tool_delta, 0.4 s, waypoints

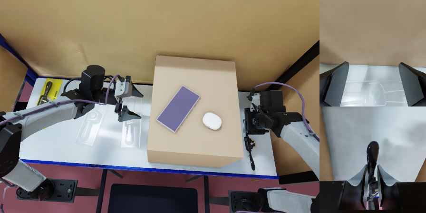R 382 794 252, -1 94 35, 100 0 3, 16. L -59 710 317, 96 28 -4, -4 -1 -100, 86. Camera 860, 2 91 40, 100 -3 0

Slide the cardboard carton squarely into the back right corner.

R535491366497508448484 L500500500500500500501
